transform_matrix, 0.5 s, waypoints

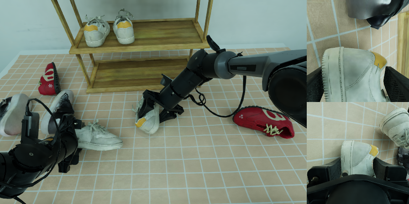R 353 -8 54, -12 63 -77, -8 76 64, 59. L 285 200 56, 72 0 -70, 69 -12 71, 67. Camera 6 -25 496, 68 1 -73, -1 -100 -2
right matrix: -0.990 -0.078 -0.120 0.353 -0.136 0.765 0.630 -0.008 0.043 0.639 -0.768 0.054; gripper: 0.059
left matrix: 0.086 0.693 0.715 0.285 0.992 -0.124 0.001 0.200 0.089 0.710 -0.699 0.056; gripper: 0.067

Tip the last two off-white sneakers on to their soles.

right matrix: -0.989 -0.082 -0.127 0.354 -0.144 0.763 0.630 -0.031 0.045 0.641 -0.766 0.039; gripper: 0.076
left matrix: 0.081 0.699 0.711 0.264 0.993 -0.121 0.005 0.205 0.090 0.705 -0.704 0.040; gripper: 0.082
